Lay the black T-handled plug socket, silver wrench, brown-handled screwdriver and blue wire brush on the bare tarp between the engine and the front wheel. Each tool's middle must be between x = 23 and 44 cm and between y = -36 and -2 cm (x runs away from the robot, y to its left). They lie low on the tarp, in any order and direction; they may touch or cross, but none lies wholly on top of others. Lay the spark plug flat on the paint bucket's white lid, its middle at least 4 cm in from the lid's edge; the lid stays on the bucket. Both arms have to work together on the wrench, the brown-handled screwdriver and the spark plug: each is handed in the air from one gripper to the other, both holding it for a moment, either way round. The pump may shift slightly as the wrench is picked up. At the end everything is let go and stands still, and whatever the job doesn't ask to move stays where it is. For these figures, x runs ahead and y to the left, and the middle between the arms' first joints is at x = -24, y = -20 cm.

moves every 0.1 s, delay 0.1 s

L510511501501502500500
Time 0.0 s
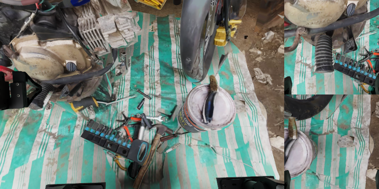C567 R600573290496588547600502504098 L426573290498588548600501502098

L520522502501504501500
L527528502502504501500
L519518500
L518518499502500501500
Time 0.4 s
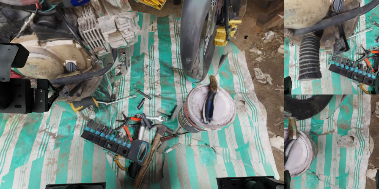C567 R600573290496588547600502504098 L433581291502588547600501495098

L520521502503501501500
L525527502502503501500
L515517501
L516517501502500500500
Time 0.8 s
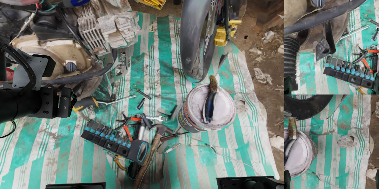C567 R600573290496588547600502504098 L441590291504588548599502489098

L519519504504501500500
L525527502503503500500
L516518501
L515518502501500501500
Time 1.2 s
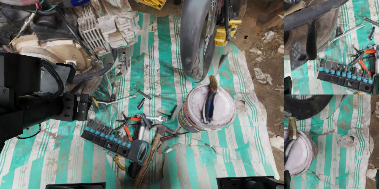C567 R600573290496588547600502504098 L448598292506587549599502484098

L517520506502501501500
L522529505500502501500
L516525504
L517526505499501501494
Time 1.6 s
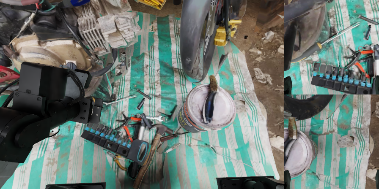C567 R600573290496588547600502504098 L455606293508587549598502480098

L520527507500502501494
L524532507500504501500
L515523504
R489510500502502500491 L514522505499501501494
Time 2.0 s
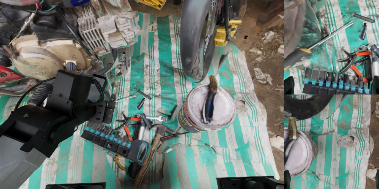C567 R600573290496588547600502504098 L463615294510587548597503474093

R478520500505503499491 L518522509501502501494
R471525499507505499500 L522530509500503501500
R480516497506507500500 L515525505
R482516497506509500491 L515525506499502501492
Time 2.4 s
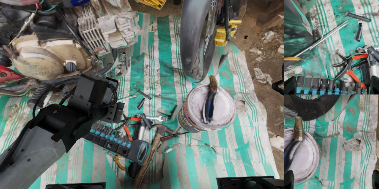C567 R592581290496586550600502506090 L470623297512587548595503470087

R479520500507510500491 L519526510500503500492
R474525499507510500500 L523532511498505501500
R486516499505510500500 L515525506498503501500
R488515500506511500491 L519519510499505499490
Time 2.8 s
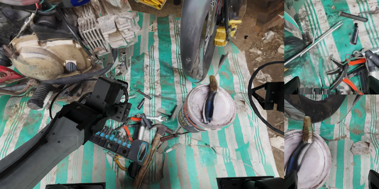C567 R582589290497583555600501503081 L476632300514588546594503465080

R483516503508511500491 L526516516501507498490
R477522501508510500495 L533520520500509497500
R486515501506510500500 L529510518501508497500
R488516502507511499491 L528508520503508497490
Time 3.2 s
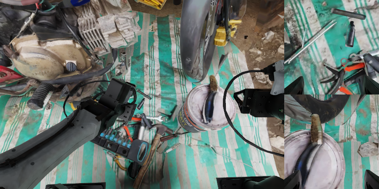C567 R574597290500581559600501499072 L482642302516589543592503461070

R484518504508510499491 L529511522503508497490
R480526503507510498500 L531519522501508498495
R487521503505510498500 L526515517500507498500
R492522503505509499500 L526516519501507498490
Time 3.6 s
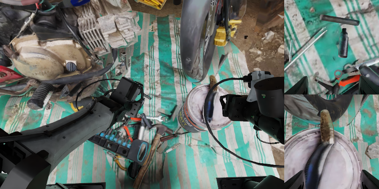C567 R566605291504577564600500495064 L488649306519589541589502455060

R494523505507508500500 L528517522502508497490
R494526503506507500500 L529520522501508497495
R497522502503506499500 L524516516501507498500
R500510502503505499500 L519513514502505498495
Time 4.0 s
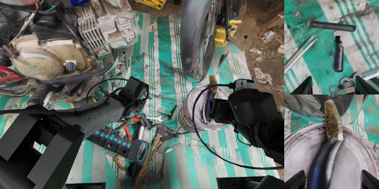C567 R563614291507574567599500490064 L494657310521590538587500451050

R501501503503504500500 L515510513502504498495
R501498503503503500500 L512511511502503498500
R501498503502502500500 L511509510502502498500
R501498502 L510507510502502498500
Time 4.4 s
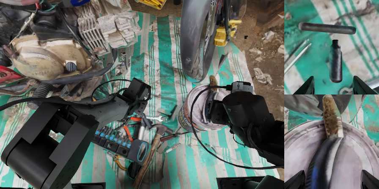C567 R563616291508574567599500488064 L496663312522590537586500449046

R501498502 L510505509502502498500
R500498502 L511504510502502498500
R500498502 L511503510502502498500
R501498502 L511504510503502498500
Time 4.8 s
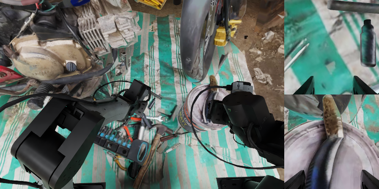C567 R563616291508574567599500488064 L496667312522591537586500449046

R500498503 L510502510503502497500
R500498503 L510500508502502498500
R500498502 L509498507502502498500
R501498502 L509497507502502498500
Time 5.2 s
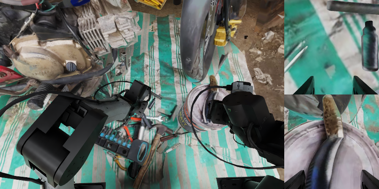C567 R563616291508574567599500488064 L497668313522590537586500449046

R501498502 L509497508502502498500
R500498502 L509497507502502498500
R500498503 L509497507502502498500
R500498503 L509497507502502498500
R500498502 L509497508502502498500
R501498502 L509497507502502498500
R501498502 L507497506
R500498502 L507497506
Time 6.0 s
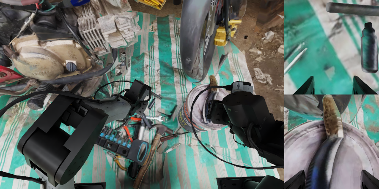C567 R563616292508574567599500488064 L498668313523590537586500449046

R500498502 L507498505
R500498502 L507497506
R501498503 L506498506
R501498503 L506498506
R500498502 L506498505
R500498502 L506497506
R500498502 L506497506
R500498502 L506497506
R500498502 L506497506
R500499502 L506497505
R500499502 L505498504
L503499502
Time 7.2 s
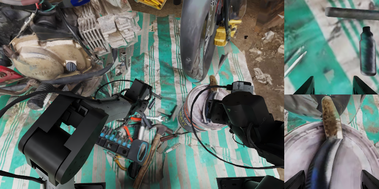C567 R563616292509573568599500487064 L498667314524589538585500448046

L503500502
L503500502
R494489507501502500500 L516501503503499499500
R488478513501504499500 L530503504506497497500
R488488513502504500500 L540500505509497496500
R491502511503503502500 L539497506509495496500
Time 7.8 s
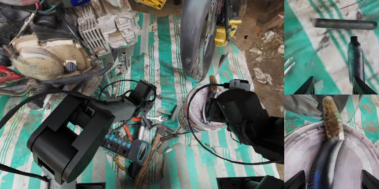C567 R561615293512574566599497485064 L506668314527587541584499446046

R498510505 L524495507507494497500
R500518501 L509505507504494498500
R500521501 L499516506502494500500
R499522501 L495524503500495501500
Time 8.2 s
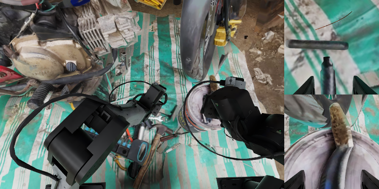C567 R559617296512572568599500483064 L516668315531582547584499446046

R499521500 L494525502500495501500
R500516500 L494521501500497501500
R501512500 L494521499499499501500
R502507499 L494517498
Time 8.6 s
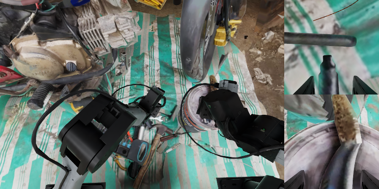C567 R558623297512572568599500483064 L515675315531582548585499447046

R502506498 L494517497
R503506498498500499460 L493517495497499502460
R503506498498500499460 L492517494496499503460
R503506497498500499460 L492517491495500503478
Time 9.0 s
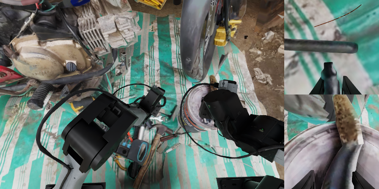C567 R558623298512572569599500483033 L516675317531581550585500447020

R503506497498500499475 L492516491496500503483
R502506497498500499483 L492517491496499503483
R503506497498500499484 L492517491495499503483
R503505498498500499484 L491517491495499503490
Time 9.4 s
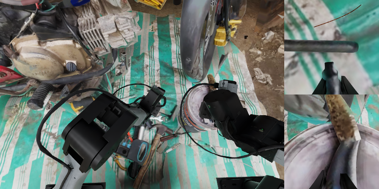C567 R558623298512572569598500483017 L516675317532581550585500447018

R501481499500500500490 L494492495498499501490
R500456500501500502490 L496468498499499500490
R486454497503501501490 L494458510501495499490
R469457499506503503490 L494452526505491497490
R463472494505505501490 L495449539509488496490
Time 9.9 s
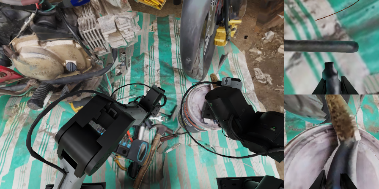C567 R557616295514574566599496484017 L515672315529584546585500447018

R474483497504507501490 L494454539509488496490
R474486496505508502490 L491469543509486498490
R470484495506509503490 L489485545507484500490
R463485493506509503490 L486499548505482502490
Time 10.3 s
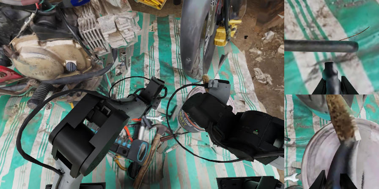C567 R547614291518574565598492482017 L515665324526581552589501454018

R471486496506509504490 L483510536502484503490
R484487501507508505490 L482509535502484502490
R494487505506506505490 L485499542504484501490
R498487505505504503490 L488490552507483499490
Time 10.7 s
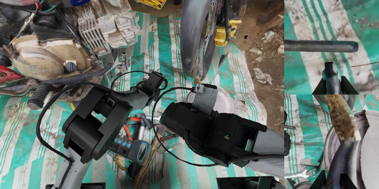C567 R539613289521572566597493476017 L512669335518581556594504465018

R498488505503502502490 L488488542507485499490
R498492504 L487490540506486499490
R499495503 L486493541505486499490
R501498502502501500490 L487493547506485499490
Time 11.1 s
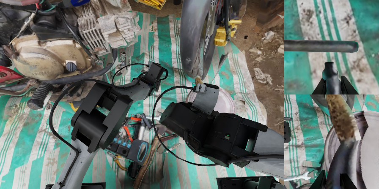C567 R539613289522572566596495474017 L512668348513578561597504475018

R501498502 L485487548507485499490
R501498502 L485482545507487499490
R501498502 L487479539507489498490
R501498502 L488480534506490498490
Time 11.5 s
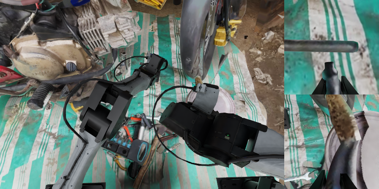C567 R538613289521572566596496474017 L511666361508576565599503484018

R501498502 L488483528505491499490
R501498502 L488488521504492500490
R501498501 L489491515504493500490
L489493511503494500490
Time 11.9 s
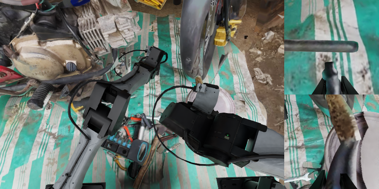C567 R539612289522571567596495473017 L511663368507574567599502488018

L493493508503495500490
L496492507503496499490
L499491506503496499490
L501491506503497499490
L503491506503497498490
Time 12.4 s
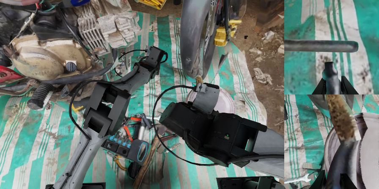C567 R539612290522571567596495473017 L511663368506573568599501489018

L504491505503498498490
L503493504503498498490
L502493504503498499490
L502493503502498499490
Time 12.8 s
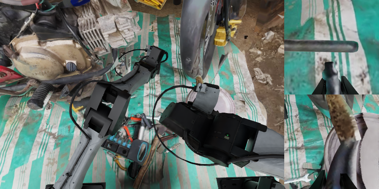C567 R539612290522571567596495473017 L511662369507573568599501489018

L501494503502498499490
L500494504502498499490
L500494504502498499490
L500494503502498499490
L500494504502498499490
L500494503502498499490
L500494503502498499490
L500494503502498499490
L500494503502498499490
L500494503502498499490
L500494503502498499490
L500495503
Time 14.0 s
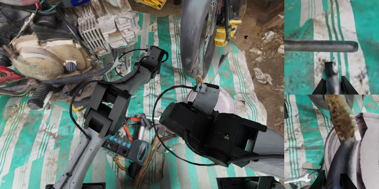C567 R539612290522571567596495473017 L512662369507572569599500489018

L500495502
L499495502
L499496502
L499496502
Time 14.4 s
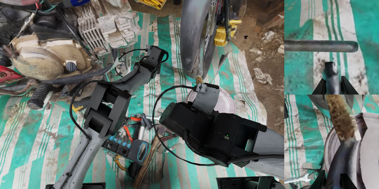C567 R539612290522571567596495473017 L512662369507572569599500490018

L499496502
L499496502
L499496502
L499496502
L499496502
L499496502
L499496502
L500496502
L500496501
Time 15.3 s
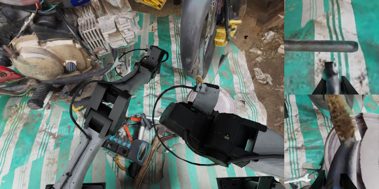C567 R539612290522571567596495473017 L512662369506572570600500490018

L501496501
L500512504
L500527506500499500490
L499542506
L496541501497499502490
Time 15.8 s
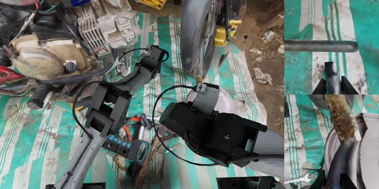C567 R539612290522571567596495473017 L513664371507570571600499491018

L495534498497500502490
L496520501
L498511503
L497516501
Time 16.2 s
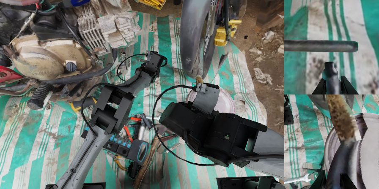C567 R539612290522571567596495473017 L512673371506571570600500491018

L496516499498500501516
L495515498498500501516
L495515497497500501513
L495516496497500501500
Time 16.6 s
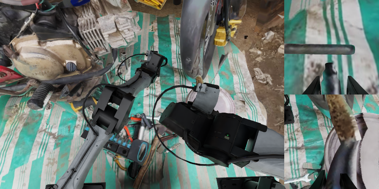C567 R539612290522571567596495473017 L513673372507570571600500491033

L495516496497500501500
L494517495496500502500
L494502492497500501500
L495487489498500501500
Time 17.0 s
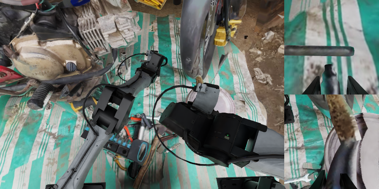C567 R539612290522571567596495473017 L513673372507569572600499491033

L495474486499501501500
L498463492
L502458484502505500500
L504463473502509501500
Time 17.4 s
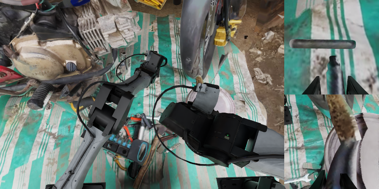C567 R539612290522571567596495473017 L512669369506570571600500491033

L504469462500512504500
L505478466499512504500
L505485463499514504500
L503490458499516505500
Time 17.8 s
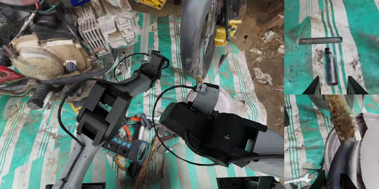C567 R539612290522571567596495473017 L513659361511567573599502484033

L502494451498518506500
L504494459498516505500
L505494459498517505500
L504495456499517505500
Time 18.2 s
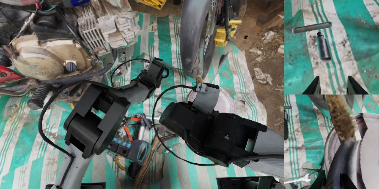C567 R539612290522571567596495473017 L514657349517567572596506472033

L504497450499519506500
L504498458499516505500
L504498457498517505500
L502499454499517505500
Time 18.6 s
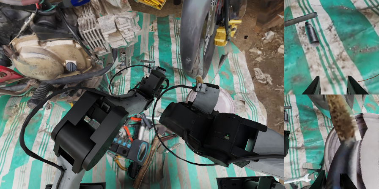C567 R539612290522571567596495473017 L515656337524567570591510459033

L502498448499519506500
L502499460499515505500
L502499460498516505500
L501500456499516505500
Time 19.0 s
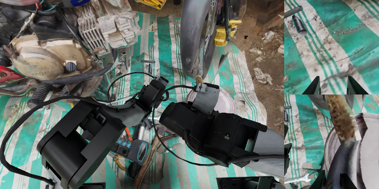C567 R539612290522571567596495473017 L516655325530568567584515447033

L501500448499518505500
L502500461499515504500
L501501461498515504500
L499501457499516504500
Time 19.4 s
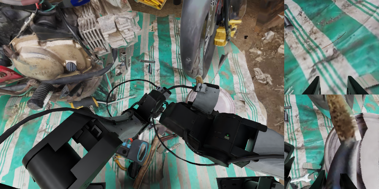C567 R539612290522571567596495473017 L517654313536568564576519437033

L499501448499518505500
L502500445499520506505
L501501445499520506505
L500501446499520506500
